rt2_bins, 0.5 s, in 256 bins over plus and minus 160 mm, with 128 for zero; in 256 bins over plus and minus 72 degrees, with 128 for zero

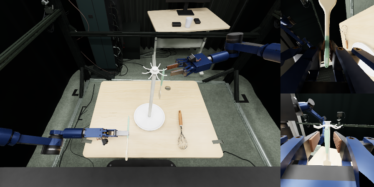R 495 -140 397, -31 95 -5, 95 31 -1, 34. L 282 74 188, 0 -100 -1, 32 1 -95, 10. Base. Camera 24 1 803, 64 0 -77, 0 -100 -1

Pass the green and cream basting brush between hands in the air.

0 91 117 62 121 147 120 133 128 128 128 128 128 128 255 128 128 128
